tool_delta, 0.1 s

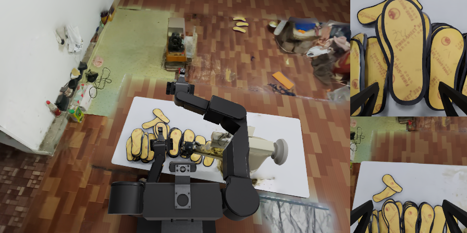R 43 936 714, 0 84 55, 99 6 -8, 99. L -57 1199 509, 3 85 52, 100 -5 4, 87. Camera 1312, 2 86 50, 100 -2 0

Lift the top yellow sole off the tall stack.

L494499509500497501499
